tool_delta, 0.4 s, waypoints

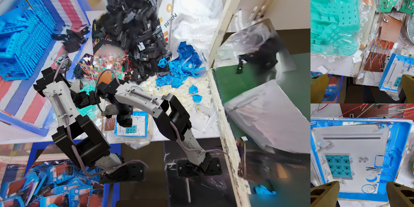R -132 761 318, 7 100 -4, -1 5 100, 59. L -315 681 342, 11 97 20, 93 -17 32, 93. Camera 842, 0 89 46, 100 0 0

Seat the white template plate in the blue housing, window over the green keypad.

R503503456496505500499 L500500500500500500501
